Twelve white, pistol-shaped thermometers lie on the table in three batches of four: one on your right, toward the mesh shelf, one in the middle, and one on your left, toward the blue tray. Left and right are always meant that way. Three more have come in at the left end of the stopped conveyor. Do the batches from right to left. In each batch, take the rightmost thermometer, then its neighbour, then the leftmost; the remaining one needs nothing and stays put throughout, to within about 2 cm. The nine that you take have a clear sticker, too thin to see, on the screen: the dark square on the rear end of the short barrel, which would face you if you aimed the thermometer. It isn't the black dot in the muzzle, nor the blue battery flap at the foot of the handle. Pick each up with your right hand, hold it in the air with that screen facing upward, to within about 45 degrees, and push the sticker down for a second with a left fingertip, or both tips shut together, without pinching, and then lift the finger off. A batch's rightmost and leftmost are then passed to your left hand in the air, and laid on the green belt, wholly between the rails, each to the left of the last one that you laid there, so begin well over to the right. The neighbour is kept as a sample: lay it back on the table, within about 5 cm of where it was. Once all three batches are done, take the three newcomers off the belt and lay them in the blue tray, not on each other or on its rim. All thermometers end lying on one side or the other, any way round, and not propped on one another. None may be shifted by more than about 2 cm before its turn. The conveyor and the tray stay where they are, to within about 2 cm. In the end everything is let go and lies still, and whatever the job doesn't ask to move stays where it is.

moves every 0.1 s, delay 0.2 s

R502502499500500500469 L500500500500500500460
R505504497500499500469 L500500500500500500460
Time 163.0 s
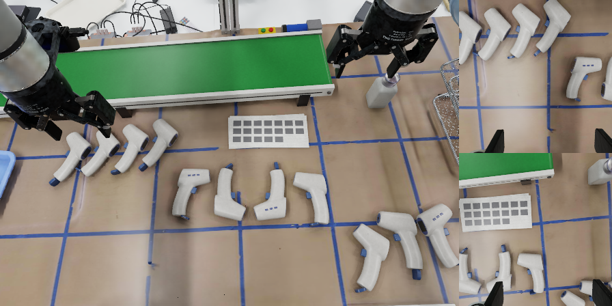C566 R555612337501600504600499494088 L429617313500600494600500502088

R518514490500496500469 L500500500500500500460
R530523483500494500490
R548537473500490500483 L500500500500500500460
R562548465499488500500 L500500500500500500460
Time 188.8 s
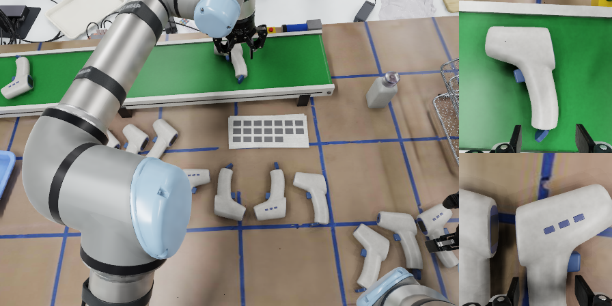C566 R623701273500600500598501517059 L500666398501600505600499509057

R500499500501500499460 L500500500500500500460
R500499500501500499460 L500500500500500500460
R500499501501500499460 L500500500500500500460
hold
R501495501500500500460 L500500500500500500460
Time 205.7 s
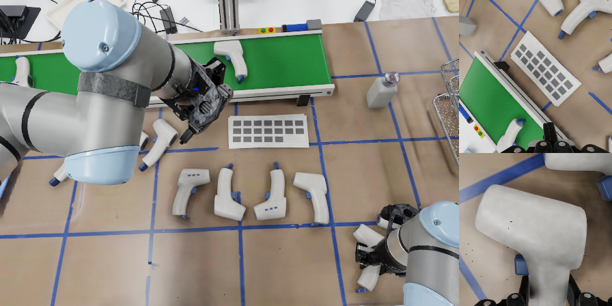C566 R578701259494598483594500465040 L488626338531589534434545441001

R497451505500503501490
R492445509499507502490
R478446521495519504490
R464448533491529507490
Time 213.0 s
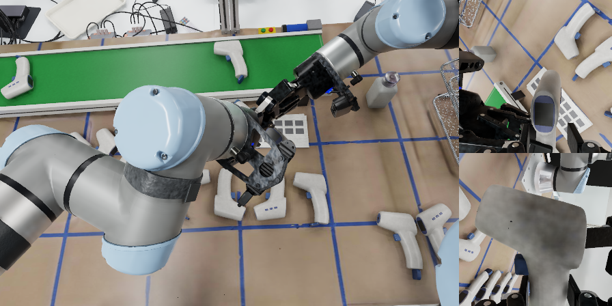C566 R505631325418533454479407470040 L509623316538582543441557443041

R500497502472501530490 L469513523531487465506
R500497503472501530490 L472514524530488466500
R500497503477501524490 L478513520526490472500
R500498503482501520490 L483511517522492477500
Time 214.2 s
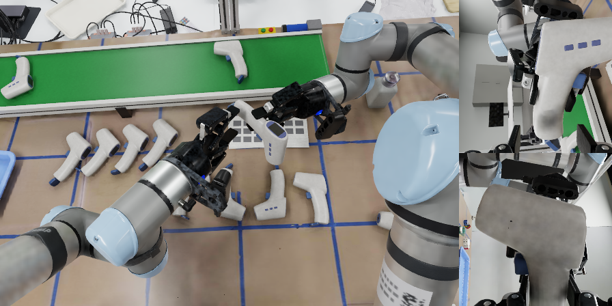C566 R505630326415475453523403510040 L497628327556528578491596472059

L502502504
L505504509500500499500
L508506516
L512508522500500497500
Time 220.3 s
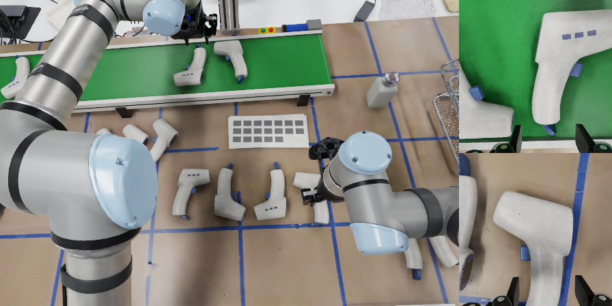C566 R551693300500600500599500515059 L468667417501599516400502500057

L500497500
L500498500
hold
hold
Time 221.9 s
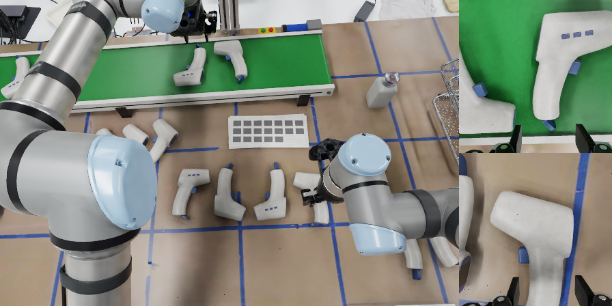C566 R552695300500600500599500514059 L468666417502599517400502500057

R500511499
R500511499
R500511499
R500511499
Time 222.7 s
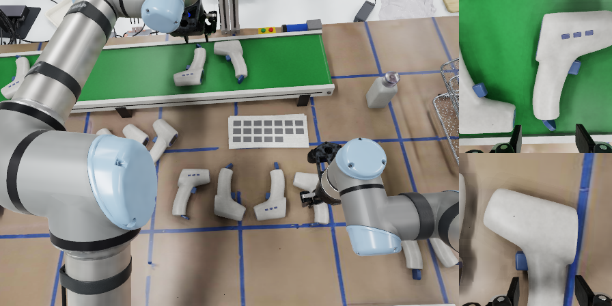C566 R552699300500600500599500514059 L468666417502599517400502500057

R500505498
R500503498
R500502499
hold
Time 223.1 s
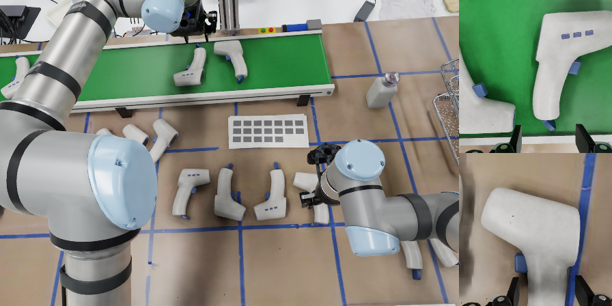C566 R552701300500600500599500514059 L468666417502599517400502500057

hold
hold
R500501499500500500460 L500500500500500500460
R500500499500500500460 L500500500500500500460
R500500500500500500460 L500500500500500500460
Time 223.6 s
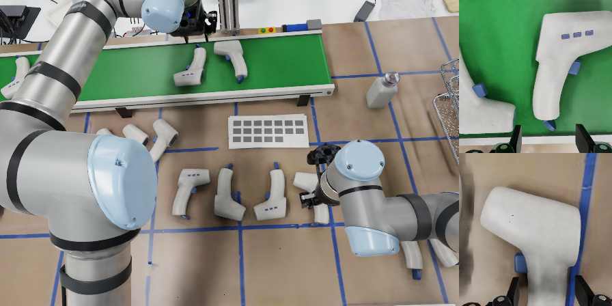C566 R552701300500600500599500514059 L468666417502599517400502500057

hold
R500496500500500500460 L500500500500500500460
R500492500500500500461 L500500500500500500474
R500476500500500500461 L501498498500500500484
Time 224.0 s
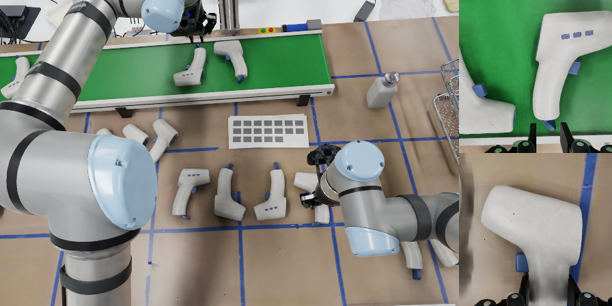C566 R552701300500600500599500514040 L468666417502599517400502500022

R500461501500500500461 L502497495500500499484
R498451503500504501490 L506490482500498498500
R496446504499507502490 L510482469501496496500
R488448507496519506490 L516470452501493494500
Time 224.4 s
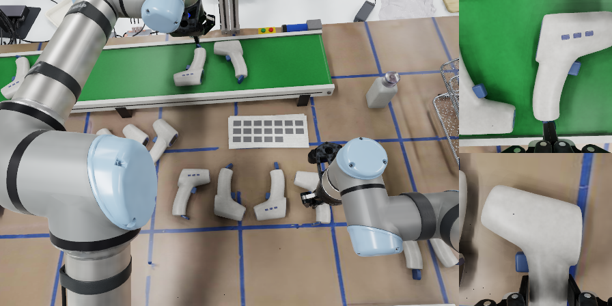C566 R552697300500600500599500514040 L468666416502599516400502500001

R482452511493530510490 L520463439502491492500
R474454515488543513490 L524458428502490491500
R468455518484552515490 L526455422502489490500
R464454520480558515490 L527454418502489490500
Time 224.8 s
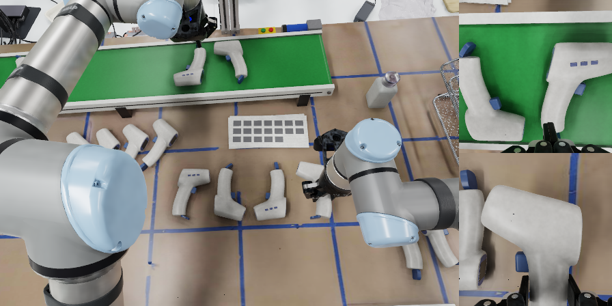C566 R549685301495600497600505501040 L471660406505598517400506495001

R462453522477561515490 L528453416502488489500
R461453522473562513490 L528453415501488489500
R461453523470562512490 L528454415501488489500
R461453523466561510490 L529454415501488489500
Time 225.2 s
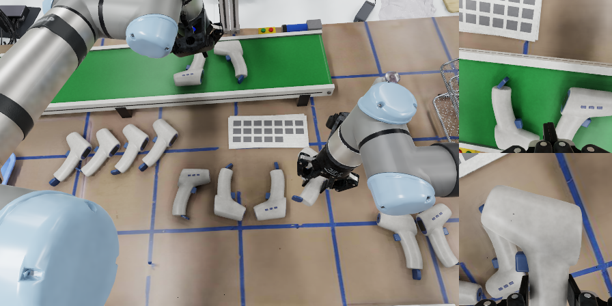C566 R541674306479597488588513455040 L478649387512597519402514486001

R461453523463559509490 L529455415501488489500
R461452523460558507490 L530456415501489489500
R461452523458556506490 L530457414500489489500
R461452523455554504490 L531458414500489489500
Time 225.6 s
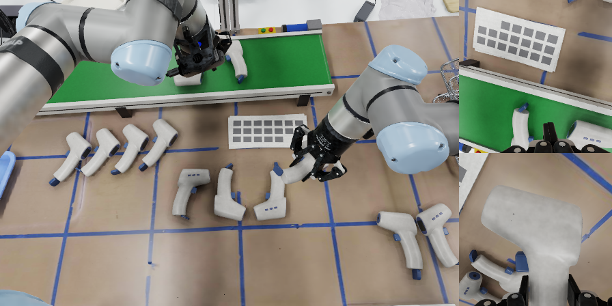C566 R532663311461589478553502415040 L485638367518596522406523476001

R461452523453552503490 L532459414500489489500
R461452523450550501490 L533460414500489488500
R461452524448547500490 L534462414499489488500
R461453524446544499490 L536466414499489488500
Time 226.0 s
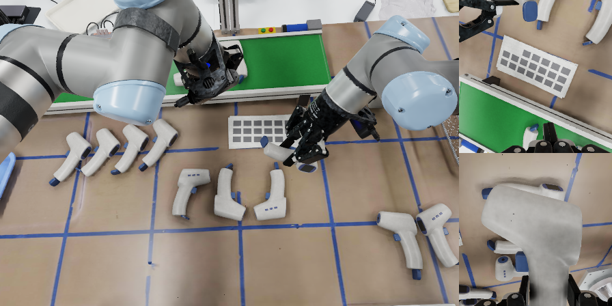C566 R522652316445577468511469405040 L492628347525594524411532468001

R462453524444542498490 L538470414499489488500
R465457521448536498490 L539484426499490490500
R469461519452530497490 L538497438499491491500
R477471514464522498490 L530505458499494493500
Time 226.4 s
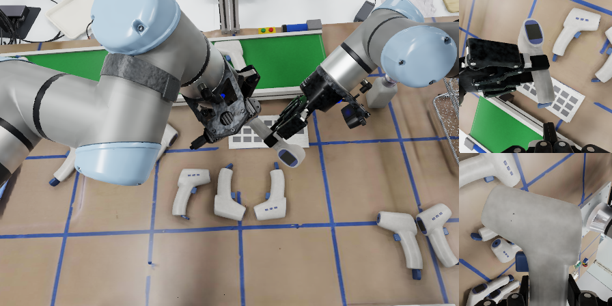C566 R513641322432562461479432430040 L501620326532591526418540459001

R483480510474515498490 L521509475499496495500
R490488506484509499490 L513507486500497497500
R494493504491505500490 L507504493
R497496502495502500490 L504502497
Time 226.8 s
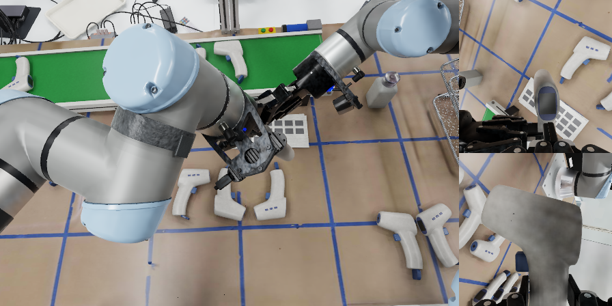C566 R507633325424549458466414462040 L509620315536590527423544454001

R498498501 L502500498
R499498501
hold
hold
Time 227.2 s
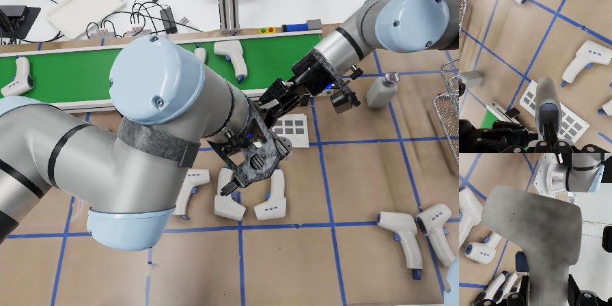C566 R506632326423547457464412468040 L510621314536589527424545453001

hold
L500504501
L501507502
L503513503
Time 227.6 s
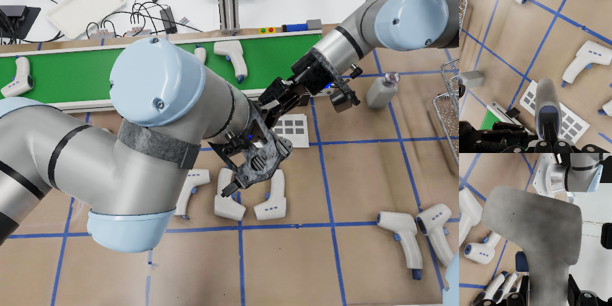C566 R505632326423547457464412468040 L510621313536589528424545453001

L505518504500500501500
L506519505
L506519505
L504515504
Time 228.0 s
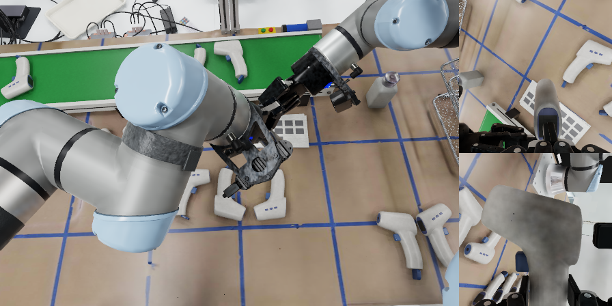C566 R505632326423547457464412468040 L511623314536589528424546453001

L503511503
L502507502
L501505501
L501505501
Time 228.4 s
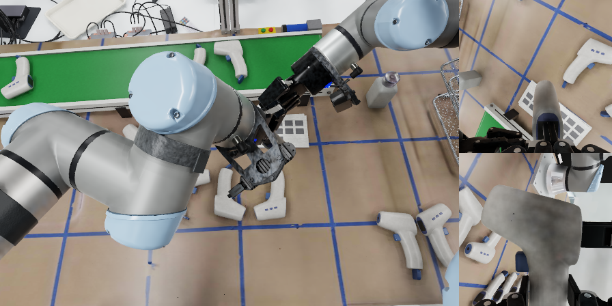C566 R506632326423547457464412468040 L512626315536589528424545453001

L500504501
L500504501
L500504501
L500504501
L500504501
L499504501
L499504501
L499504501
L499504501
L499504501
L499504501
L499504501
L499504501
L499504501
L499504501
L499504501
L499504501
L499504501
L499504501
L499504501
L498499500
L496495498
L492489497499500499540
R499499499499500502490 L489482496500500498540
R499499499495500508490 L485483502503500490540
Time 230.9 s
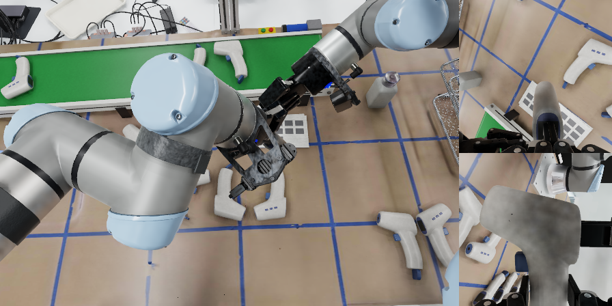C566 R506632326423547457464412468040 L512626315536589528424545453001

R499499499492500513490 L481488507506500483540
R499498500487500521490 L475497515510499472540
R499498501483501527490 L470503521513499464528
R499497502480501531490 L469508527516498458517
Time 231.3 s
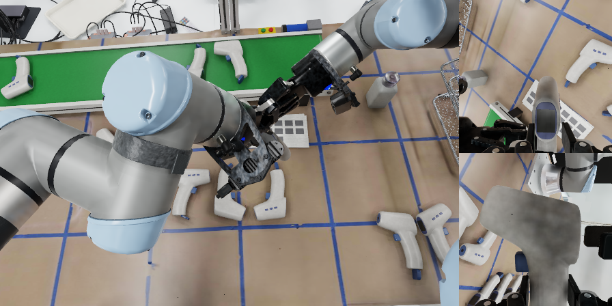C566 R505632326421541455469409471040 L509623315542586530427551454036

R500496503478501534490 L468511530518497455517
R500496503478501534490 L472513532518497456505
R500496504478501534490 L475515532518496457500
R500496504482501528490 L480513526515497464500
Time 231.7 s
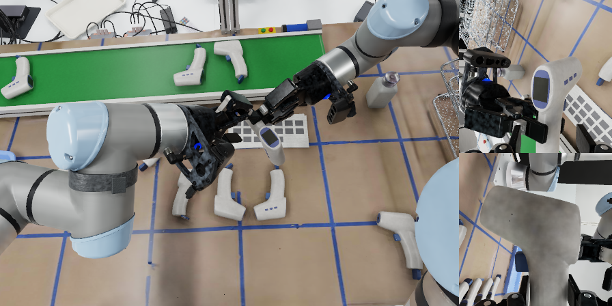C566 R505631325414513450493401486040 L502624322566563540450577461058

R500497504485501523490 L485512520512497471500
R500498503490501515490 L490509512508498480500
R500499502494501509490 L494507507505499488500
R501500501497501505490 L496505503503500494500
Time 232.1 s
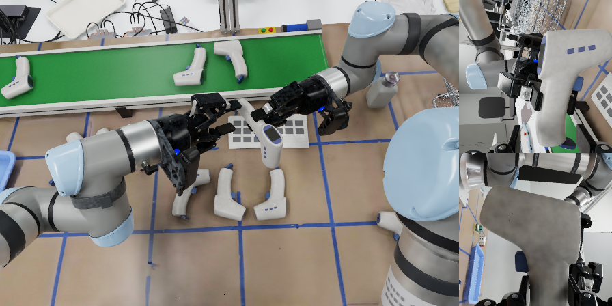C566 R505630326414484451517402502040 L497627329580534549478593471058

L498503502501500497500
L499502501
L499501501
hold
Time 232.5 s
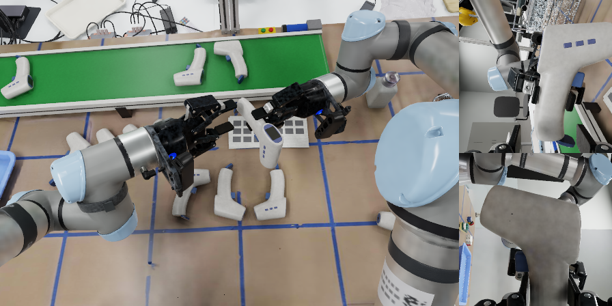C566 R505630326415477453523403505040 L496628330582526551485596474058

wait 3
L504502503
L508504507500499501500
L514507511
L519508515500498501500
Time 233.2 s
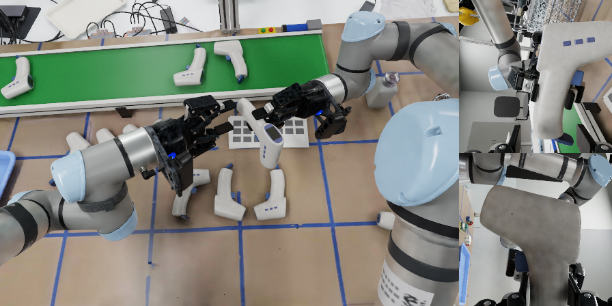C566 R505630326415477453523403506040 L496629330582526551486595474058

L520508515
L520507514
L516505511
L512504508
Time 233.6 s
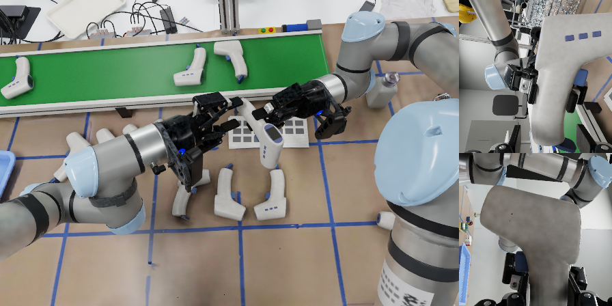C566 R505630326415477453523403506040 L500631334581527552486595473058

L508502505500500500460
L505501503500500500460
L503500501501500500460
hold
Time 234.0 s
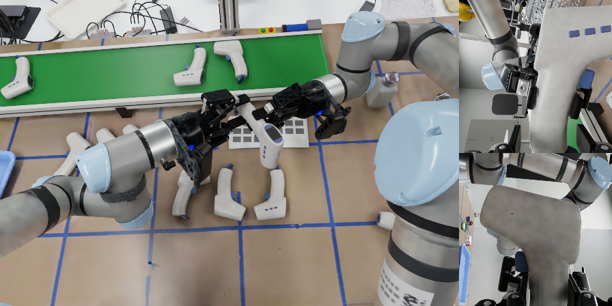C566 R505630326415477453523403506040 L503632336581527552486595473058

L501499500501500500460
L501499500500500500463
L501499500500500500463
L501499500500500500463
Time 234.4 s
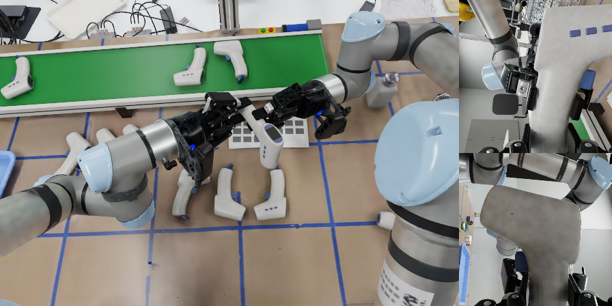C566 R505631326415477453523403506040 L503632336581527552486595474038

R499499500500499500519
R500499500500499500519
R503500502500499500519 L498499498
R507501504500499500519 L495498496
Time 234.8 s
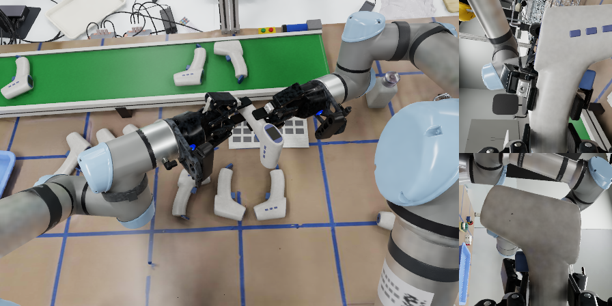C566 R505630326415477453523403506040 L504632336581527552486595474038

R518506510500500499516 L491498497500500502490
R529511516500500498500 L487497499500501503490
R531521513501500490500 L478500515499502510490
R530529508502499482500 L471503531498503516490
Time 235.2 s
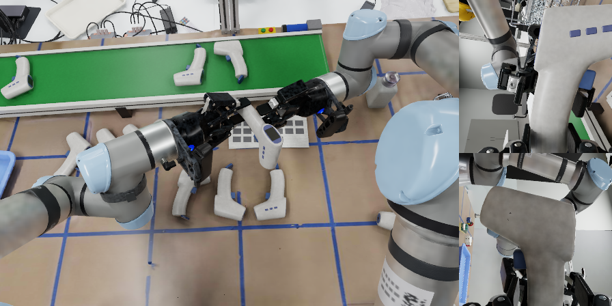C566 R507630327415477452523403505059 L503632336581527552485595473038

R524543498503499467500 L459508552497506525490
R519553489505500454500 L449511568496508532490
R515563483506503444500 L441516579495511538490
R513569481508506437500 L437518585494513541490
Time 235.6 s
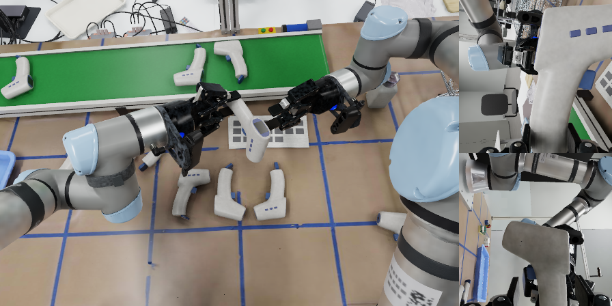C566 R514637329414490451509401504059 L496633343578538550473592472038

R513573479509510433500 L434522587492516542490
R513577478511513429500 L433525588491517542490
R514580477513518427500 L433529587489519541490
R515582477516521425500 L433532587488520541490
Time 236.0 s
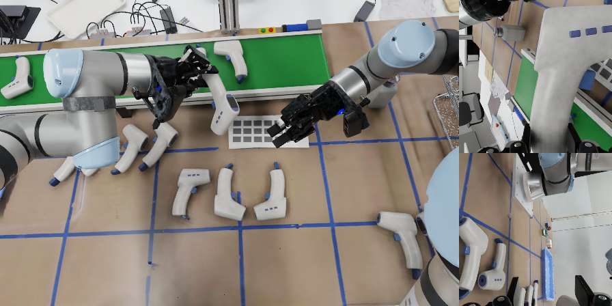C566 R517652324418530452466406499059 L482638364565564541442577472038

R516583478519526425500 L433536586487521540490
R517582479523529426500 L434540586486522539490
R517576481525530431500 L436544584485523538490
R516570482527529437500 L437548582484523537490
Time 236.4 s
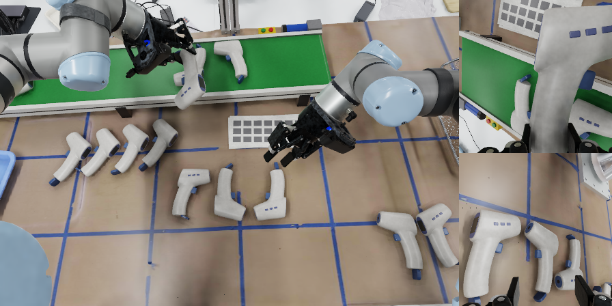C566 R519670317443574464422438497059 L465646385544586525416549477038

R513553487524524451500 L443554573484521533490
R510539490520519464500 L449559565484520530490
R506523494514512478500 L462559548487515522490
R504514496508507487500 L473558533490511516490
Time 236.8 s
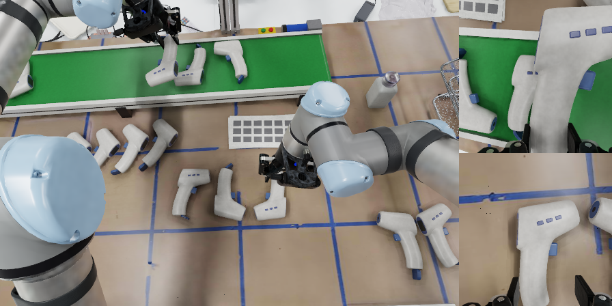C566 R523688312485598489401486509059 L450657406518598507402519489038

R502508498505504494500 L484553519494507510490
R501505499502502497500 L491548510497504505490
R500503500 L496539505499502503490
R500502500 L498532502
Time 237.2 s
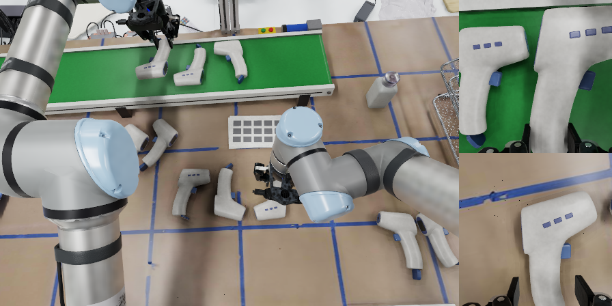C566 R524692311499600499401499516059 L443671415503600496400503499038

L499523500
L500516500
L500509500500500500519
L500505500499500500519
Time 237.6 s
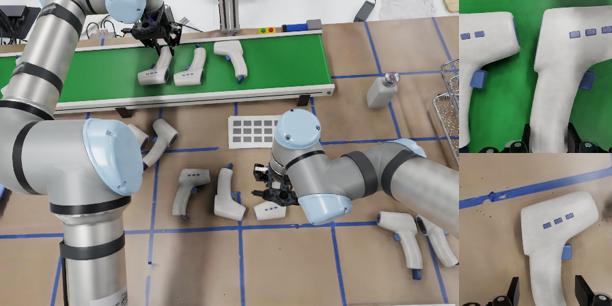C566 R524692311500600500401500517059 L442679416501600496400501500038

L500499500499500500519
L500494500500500500519
L500477500500500500514
L500462500
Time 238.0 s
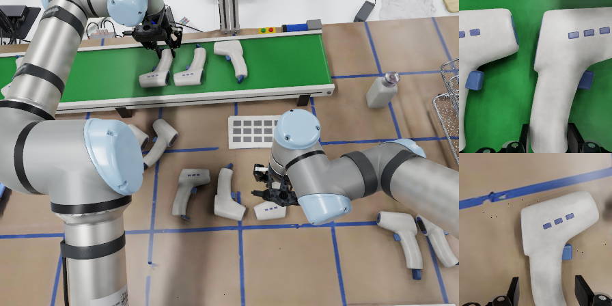C566 R524692311500600500401500517059 L442680416501600495400501500049

L500454500
L500449500
L500459500
L500470500
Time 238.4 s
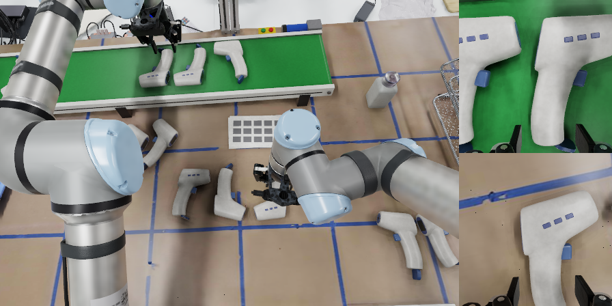C566 R524692311500600499401500517059 L442674416501600495400501500057

L500481500
L500489500
L501494500
L501497500
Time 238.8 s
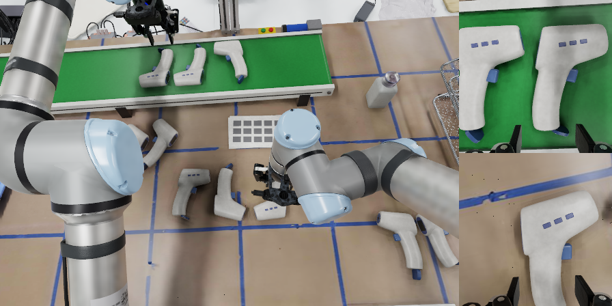C566 R524692311500600499401500517059 L442666416501600495400501500057

hold
hold
hold
hold
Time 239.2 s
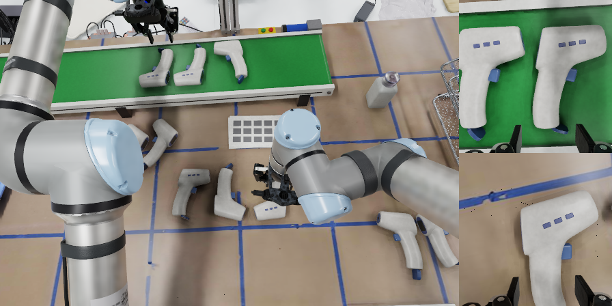C566 R524692311500600500401500517059 L442665416501600495400501500057

hold
R500503500
R500505500
R500508500
R500510500
R500511499
R500511499
R500512499
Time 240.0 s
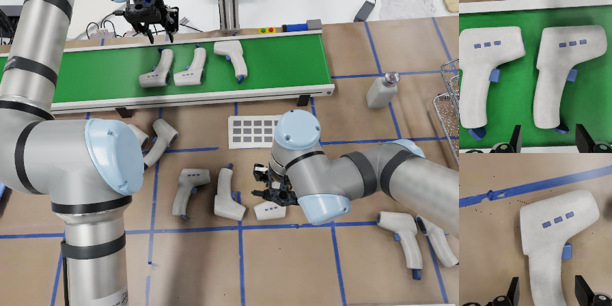C566 R524693312500600500401500517059 L442665416501600495400501500057

R500512499
R500512499
R500512499
R500511499
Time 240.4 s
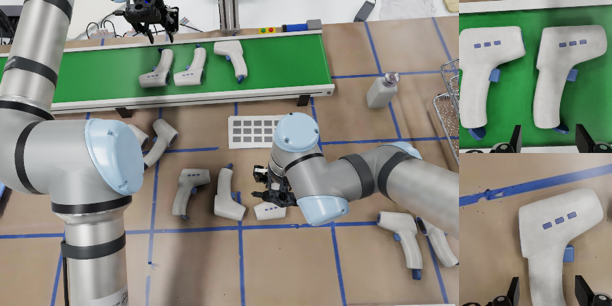C566 R524696312500600500401500517059 L442665416501600495400501500057

R500511499
R500511499
R500512499
R500511499
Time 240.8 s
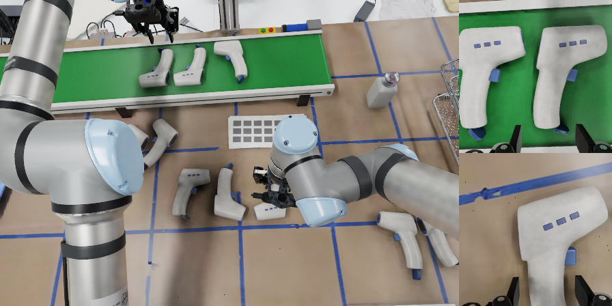C566 R524698312500600500401500517059 L442665416501600495400501500057

R501510499
R501507499
R501505499
R500503499
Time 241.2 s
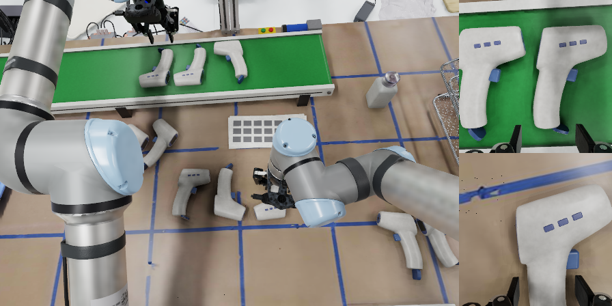C566 R524700312500600500401500517059 L442665416501600495400501500057

R500502499
R500502499
hold
hold
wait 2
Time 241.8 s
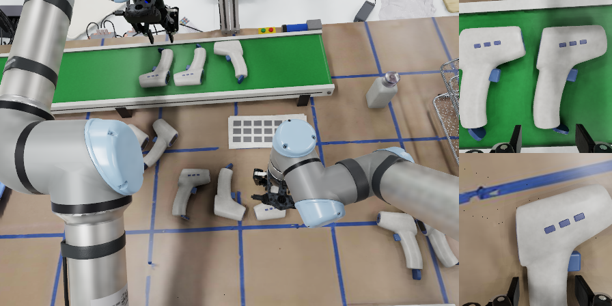C566 R524701311500600500401500517059 L442665416501600495400501500057

R500500500500500500460 L500500499500500500460
R500499500500500500460 L500499499500499500460
R500499500500500500460 L503495493500492499460
R500500500 L506490488501485499490
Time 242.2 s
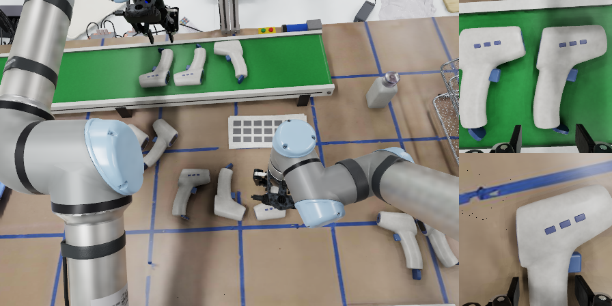C566 R524701311500600499401500517059 L442666416501600495400501500057

R500496500500500500460 L513481477501470498460
R500492500500500500461 L518475467502458497474
R500476500500500500461 L524468458501446495484
R500460501501500500461 L527464452501439494484
